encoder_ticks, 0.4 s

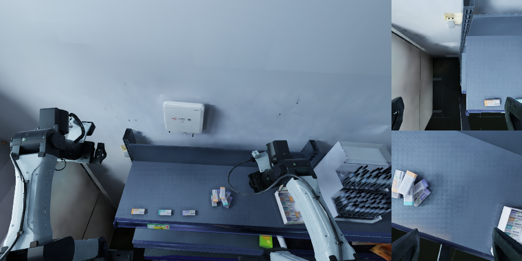R joints 7 71 71 -70 -3 -14, 259 -270 195, 33 10 -94, 35 -94 3, 72. L joints 13 76 99 -85 6 12, 270 352 310, 49 0 -87, -2 -100 -1, 98. Camera -110 -20 887, 67 1 -75, 4 -100 3
2124,2858,2855,1251,2011,1893,72,2197,2915,3177,1084,2121,2188,98

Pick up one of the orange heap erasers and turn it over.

2310,2936,2668,1476,2006,1791,71,2197,2915,3177,1084,2121,2188,98
